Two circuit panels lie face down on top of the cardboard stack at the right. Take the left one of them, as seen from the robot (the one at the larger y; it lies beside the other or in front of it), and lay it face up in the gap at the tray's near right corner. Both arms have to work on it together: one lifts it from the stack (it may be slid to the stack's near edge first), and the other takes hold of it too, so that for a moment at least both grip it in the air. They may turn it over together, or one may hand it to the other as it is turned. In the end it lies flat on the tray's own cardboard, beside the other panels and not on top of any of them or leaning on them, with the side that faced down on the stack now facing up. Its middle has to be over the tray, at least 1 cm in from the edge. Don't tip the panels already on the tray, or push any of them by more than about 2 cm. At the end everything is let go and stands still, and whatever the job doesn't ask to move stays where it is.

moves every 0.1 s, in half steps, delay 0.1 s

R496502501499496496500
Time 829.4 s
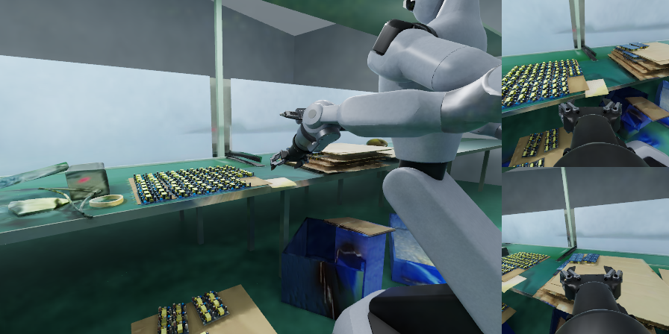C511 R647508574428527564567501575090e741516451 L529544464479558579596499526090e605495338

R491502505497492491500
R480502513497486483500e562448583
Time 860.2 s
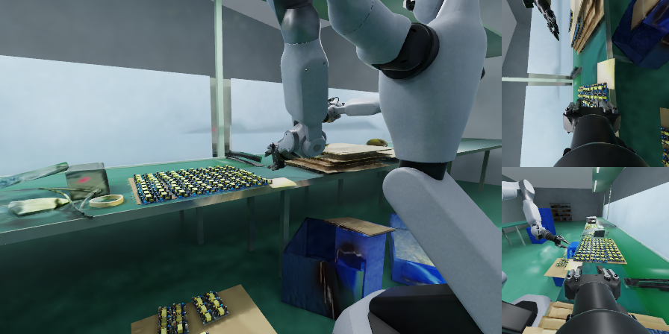C511 R561514557426542447442499581044e693479553 L514539478471538588519592467042e521435367

hold
hold
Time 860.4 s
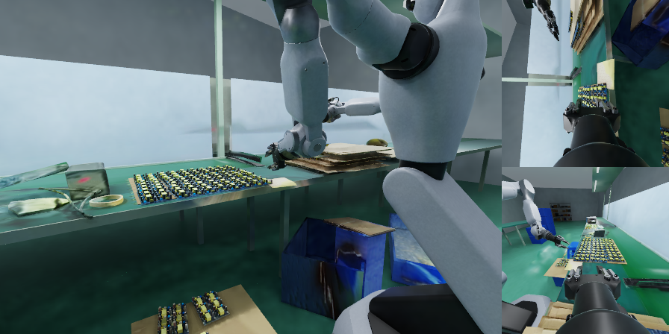C511 R561514557426542447442499581044e693479553 L514539478471538588519592467042e521435368

hold
hold
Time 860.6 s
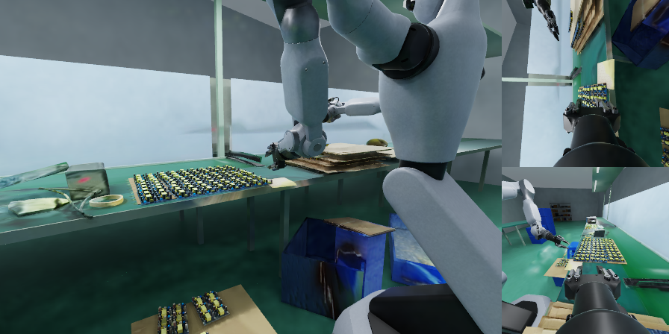C511 R561514557426542447442499581044e693479553 L514539478471538588519592467042e521435368

hold
hold
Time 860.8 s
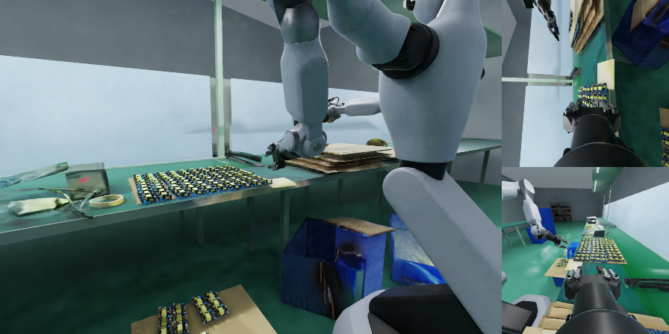C511 R561514557426542447442499581044e693479553 L514539478471538588519592467042e521435368

hold
hold
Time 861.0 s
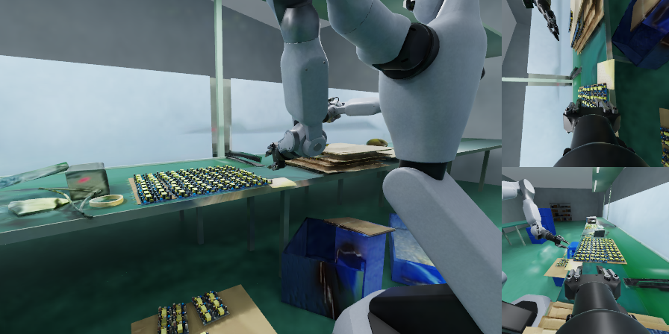C511 R561514557426542447442499581044e693479553 L514539478471538588520592467042e521435368

hold
hold
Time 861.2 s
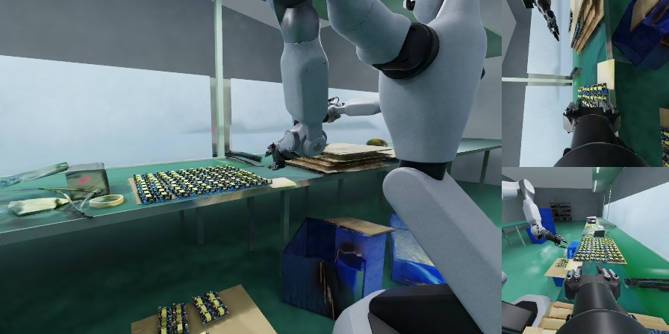C511 R561514557426542447442499581044e693479553 L514539478471538588520592467042e521435368

hold
hold
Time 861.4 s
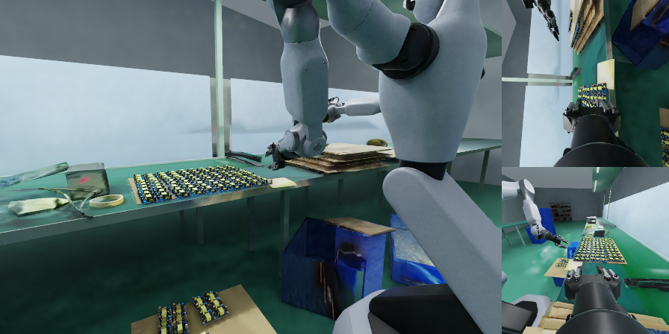C511 R561514557426542447442499581044e693479553 L514539478471538588520592467042e521435368

done
